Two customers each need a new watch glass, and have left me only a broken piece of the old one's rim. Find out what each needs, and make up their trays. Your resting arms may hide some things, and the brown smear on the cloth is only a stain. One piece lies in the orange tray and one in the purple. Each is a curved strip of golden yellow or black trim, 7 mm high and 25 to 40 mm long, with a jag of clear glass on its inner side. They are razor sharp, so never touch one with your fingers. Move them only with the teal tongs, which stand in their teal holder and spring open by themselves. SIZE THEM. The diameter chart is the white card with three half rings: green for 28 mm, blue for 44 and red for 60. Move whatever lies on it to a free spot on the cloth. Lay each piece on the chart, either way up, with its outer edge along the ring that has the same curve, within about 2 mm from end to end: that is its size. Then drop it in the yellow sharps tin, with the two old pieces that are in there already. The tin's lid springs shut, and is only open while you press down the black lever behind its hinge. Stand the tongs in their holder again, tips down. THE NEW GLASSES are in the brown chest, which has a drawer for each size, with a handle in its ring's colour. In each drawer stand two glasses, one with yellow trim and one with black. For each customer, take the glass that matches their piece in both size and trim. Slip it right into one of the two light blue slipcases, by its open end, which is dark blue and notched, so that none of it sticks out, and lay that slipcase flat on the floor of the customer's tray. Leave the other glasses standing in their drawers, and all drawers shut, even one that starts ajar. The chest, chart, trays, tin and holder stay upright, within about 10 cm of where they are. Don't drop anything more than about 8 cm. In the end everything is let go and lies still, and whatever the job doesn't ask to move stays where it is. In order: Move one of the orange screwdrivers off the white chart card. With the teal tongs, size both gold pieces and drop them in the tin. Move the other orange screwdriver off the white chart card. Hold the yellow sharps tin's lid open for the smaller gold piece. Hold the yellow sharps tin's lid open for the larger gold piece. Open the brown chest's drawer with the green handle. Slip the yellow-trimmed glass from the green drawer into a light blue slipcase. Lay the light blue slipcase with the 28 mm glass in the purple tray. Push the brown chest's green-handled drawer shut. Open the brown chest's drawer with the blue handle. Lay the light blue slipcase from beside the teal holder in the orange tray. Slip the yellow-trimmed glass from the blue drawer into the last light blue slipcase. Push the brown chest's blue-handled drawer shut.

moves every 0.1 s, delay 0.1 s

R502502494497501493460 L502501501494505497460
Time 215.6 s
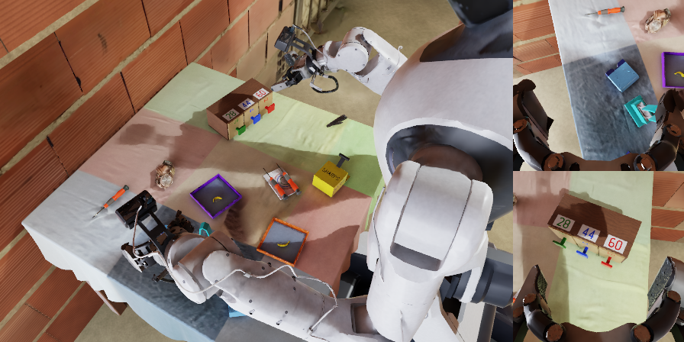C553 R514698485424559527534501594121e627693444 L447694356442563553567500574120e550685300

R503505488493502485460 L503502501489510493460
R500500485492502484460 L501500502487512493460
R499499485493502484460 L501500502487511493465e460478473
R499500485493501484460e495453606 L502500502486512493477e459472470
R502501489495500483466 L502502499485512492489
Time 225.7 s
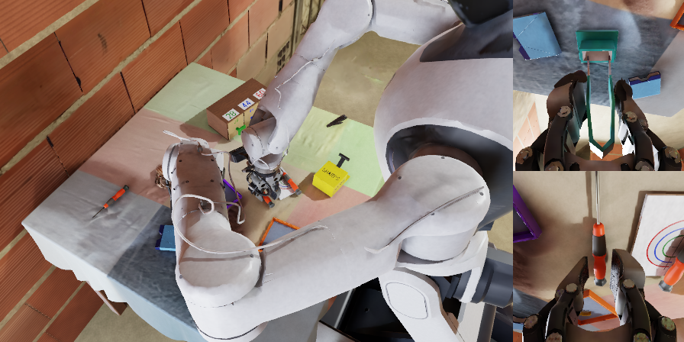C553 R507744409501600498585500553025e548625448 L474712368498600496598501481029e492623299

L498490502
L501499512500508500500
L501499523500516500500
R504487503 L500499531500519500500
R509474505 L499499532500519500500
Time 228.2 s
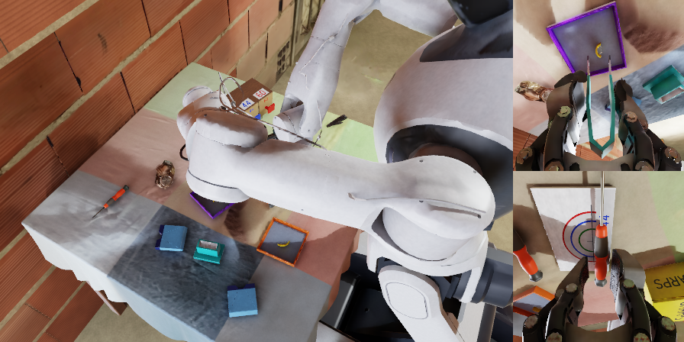C553 R526743419501600498585500552025e553618462 L474720406496600500545501410029e491614344

L499505502
L499502501e504492510
Le504490509
L496498499
L498500500
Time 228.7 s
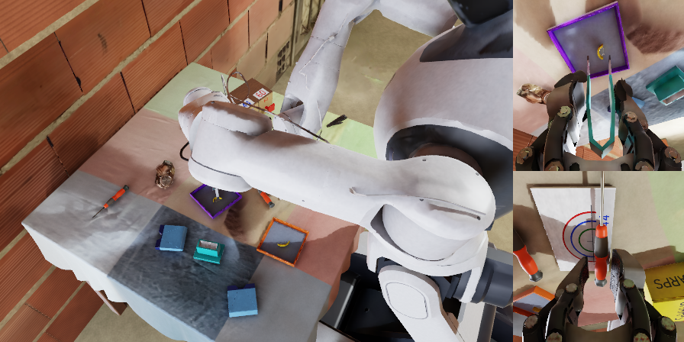C553 R526743419501600498585500552025e553618462 L474721406496600500543501410029e492613347

hold
hold
hold
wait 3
R500500500500501500475
R500499500500501500475
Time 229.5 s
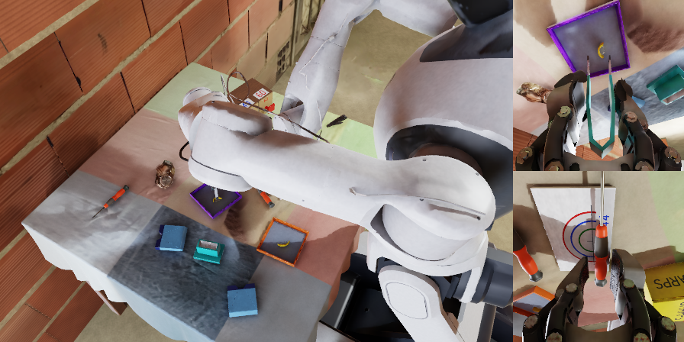C553 R526743420501600498585500552015e553618462 L474721406496600500544502410029e492612347

R500499500500500500486
R500499500500500500487 Le503493506
R500499500500500500487 Le503493506
R500499500500500500487 L498499498
R501490507
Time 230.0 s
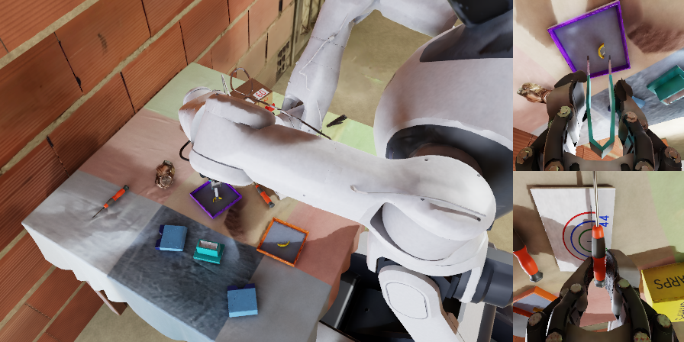C553 R526743419501600498585500552013e554617464 L474721407496600500543502410029e493611349

R501481515
R502485527
R503494533 Le506489512
R505500533 Le508487514
R504502527e512502518 L498503499498501501500
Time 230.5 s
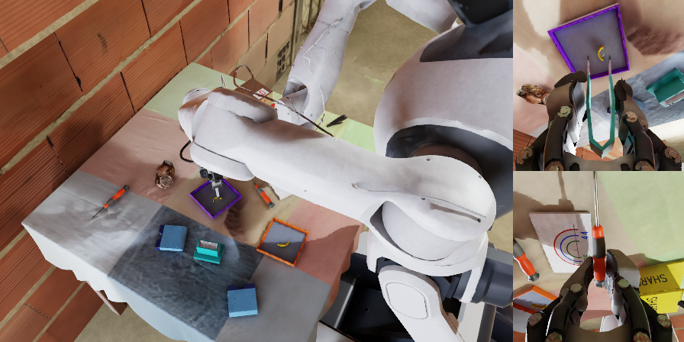C553 R528739431501600498585500552013e558613469 L474721406496600500543502410029e493610351

R503504522e510504515 L500507499498499499500
R503506516 L503508501498498499500
R502504511 L502506501e508496515
R501506506 L501504501e508493515
R500509502 L497502500
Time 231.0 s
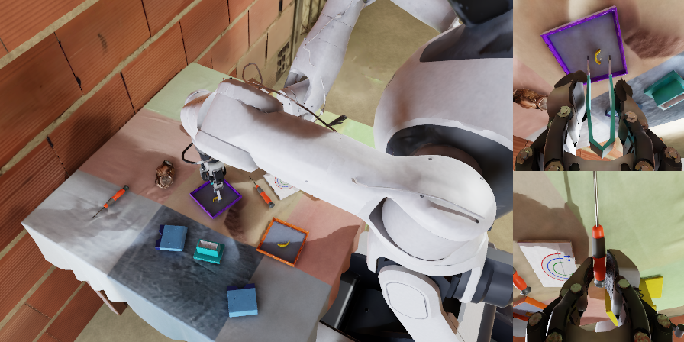C553 R529740438501600498585500552013e561614474 L475724406497600497545498410029e495610354

R501510500 L497502501
R501508499 L499502501
R501507500 L499502501e507495511
R500505500 L499504501e508495513
R501503500 L497504501
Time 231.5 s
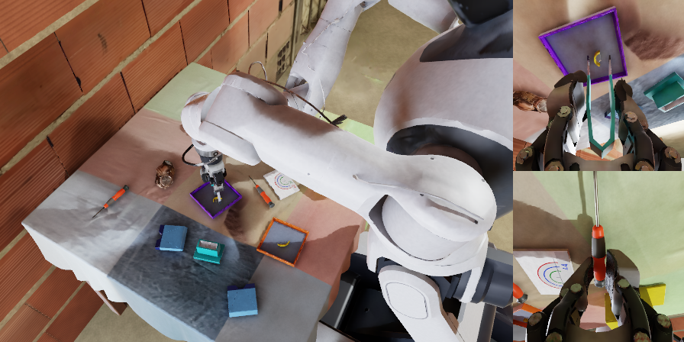C553 R529744439501600498586500552013e561616474 L476726406497600497545498411029e497609357

L497503501
L498502501
L498500501
hold
hold
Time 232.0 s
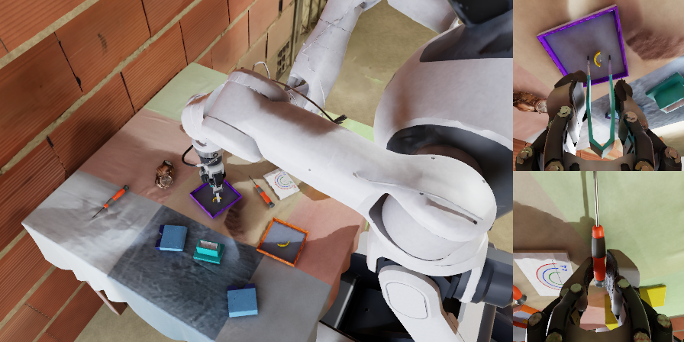C553 R529744439501600498585500552013e561616474 L475726406497600497545499411029e497609358

hold
hold
hold
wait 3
R500500500500500500514 L499499501500500500490
R500500500500500500513 L499499502
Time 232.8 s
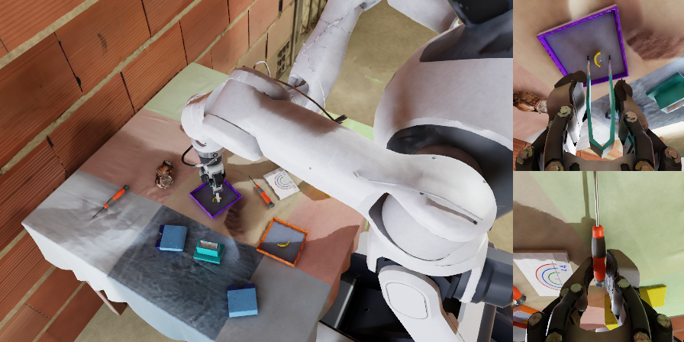C553 R529744439501600498585500552014e561616474 L475726406497600497545499411027e498609359

R500500500500500500511 L499499502500500500483
L500499501500500500486
L500499501500500500490
L500499501500500500491
L500499500500500500490
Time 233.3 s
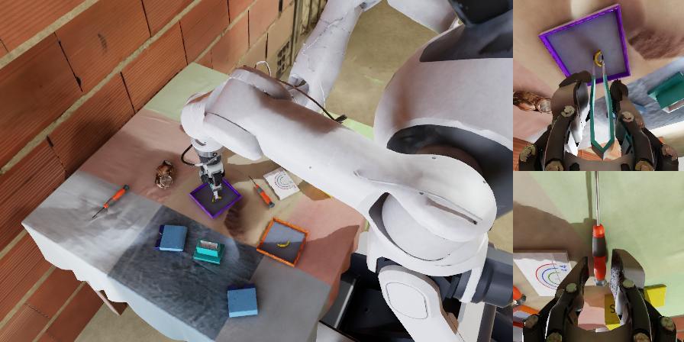C553 R529744439501600498585500552025e561616474 L475726407497600497545499411020e498608359

hold
R500484500 L502485501
R500469500 L505471502500499500490
R498459501 L506476504501493500490e507476502
R499459501 L508489504501489500490e507485506
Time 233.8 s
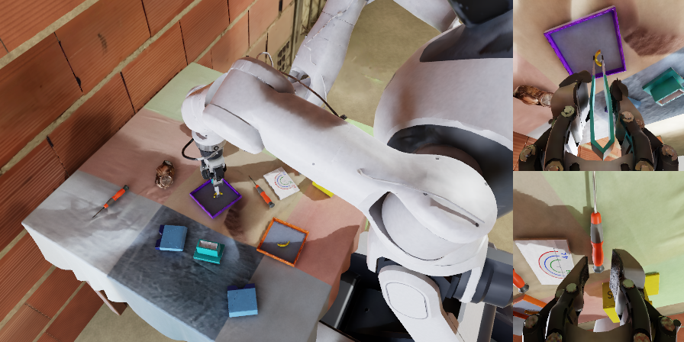C553 R530735438502600498585499552025e563610475 L477719408498600498549499413020e499604359

R501461501 L508497501499489501490
R506471500498494502500 L512498503499486501490
R511480500496487503500 L516499505500483501490
R518489499494484503500 L519500505500482500490
R520494499494484503500 L519500505500482500490
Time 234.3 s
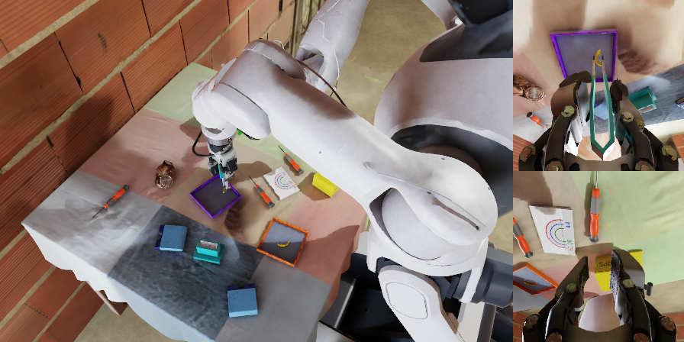C553 R534723438499600493576506565025e571600480 L484718410498600497572499431020e502599362

R522496499495484503500 L519500506500483500490
R522497499495484503500 L519500506500483500490
R523497500494484503500 L519500506500482500490
R524497500495484503500 L520500506499482500490e499501499
R523497500495484503500 L520500506499482500490e498503498
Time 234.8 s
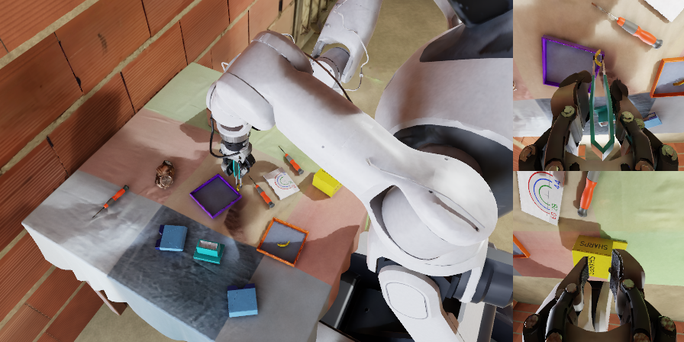C553 R546722437497598482552517584025e579597485 L493718414499600496591499458020e504598364

R523497499495483503500 L521500507501482499490
R523497500495483503500e518497510 L520500506501482500490
R523497499495484503500e518498510 L520500506500482500490
R522497499494485503500 L520500506500482500490
R523497499494484503500 L521500506500482500490
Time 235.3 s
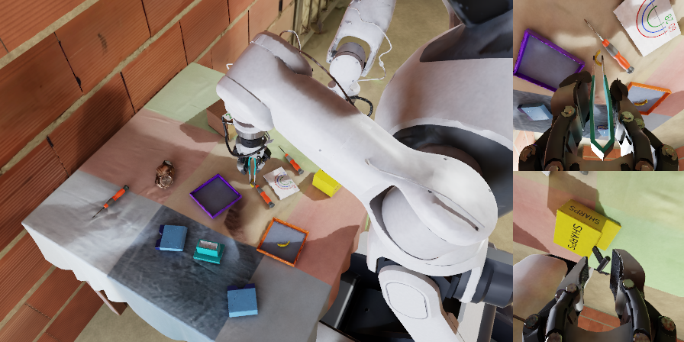C553 R557721436499596472523528593025e586594488 L502719418500600497600500492020e503599364

R522498500495484503500 L521500505500482499490e496507498
R522498500495484503500 L522500506500483499490e495508498
R513498500497491502500 L522501506500482499490
R504499501 L522501506500482499490
L521500507500482500490
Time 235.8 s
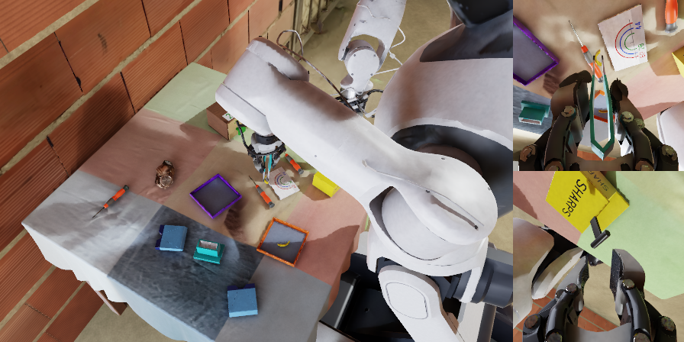C553 R566720436502594465502535594025e590592489 L511719421502600496597499525020e503601364

L521500507500482500490
L520502506500482499490e496513498
L518503505500484499490e494515497
L512502503501490499490
L507505501501496499490
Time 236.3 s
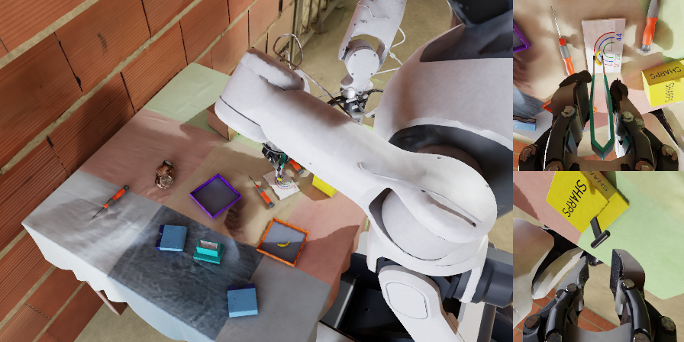C553 R565720436501594465502535594025e590592489 L519720425502600497586499551020e502606365

L502508500
L501508500
L500507500
L501507500
L501507500
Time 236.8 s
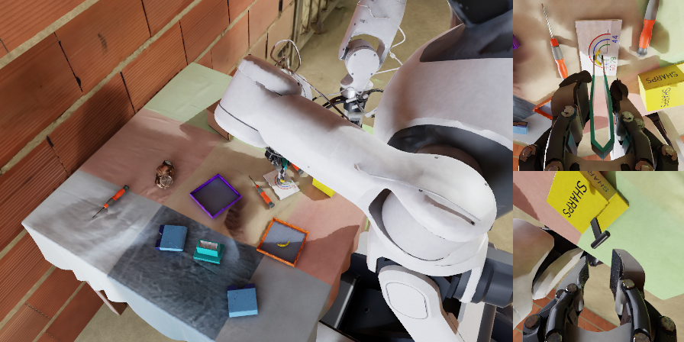C553 R565720436501594465502535594025e590592489 L520723425503600498585499553020e501609365

L500507501
L500505501
L500502500
hold
hold
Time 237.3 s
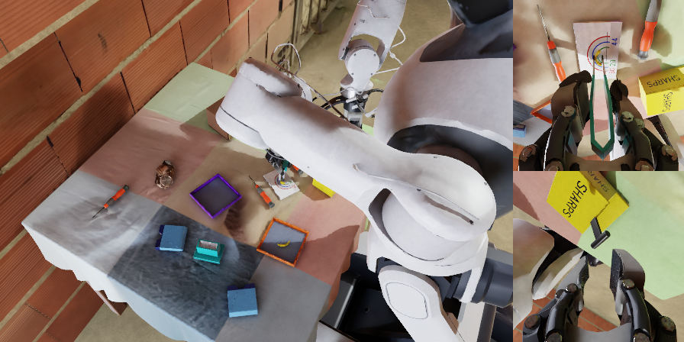C553 R565720436501594465502535594025e590592489 L520725425503600498585499553020e502610366

hold
L501501501
L504503502
L503502501
hold
hold
hold
hold
L500500501
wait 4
L500500500500500500509
hold
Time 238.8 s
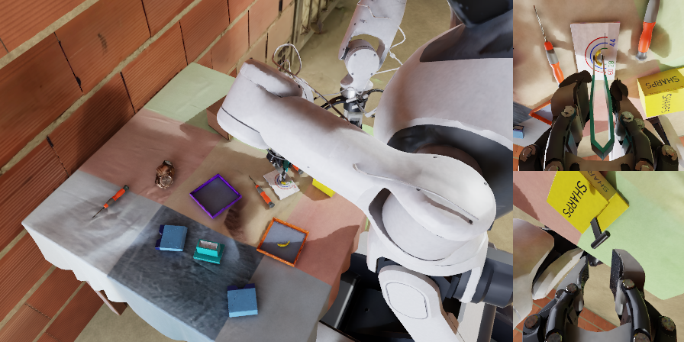C553 R565720436501594465502535594025e590592489 L521725425503600498585499552020e502611366

hold
hold
L501500500500500500509
hold
hold
hold
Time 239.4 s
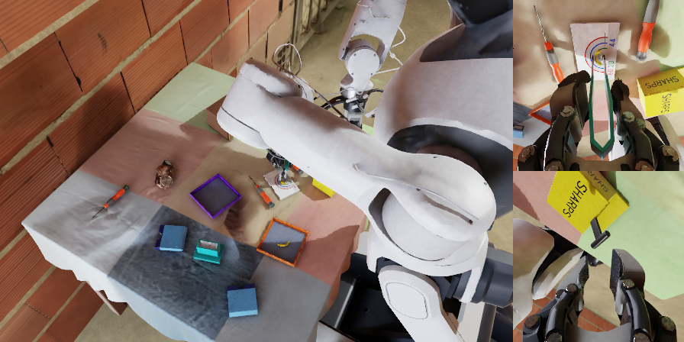C553 R565720436501594465502535594025e590592489 L521725425503600498585499553022e502611366

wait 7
R500500500500500500475 L500500500500500500490
R500500500500500500475
R500500500500500500486 L500500500500500500489
L500500500500500500491
L500500500500500500491
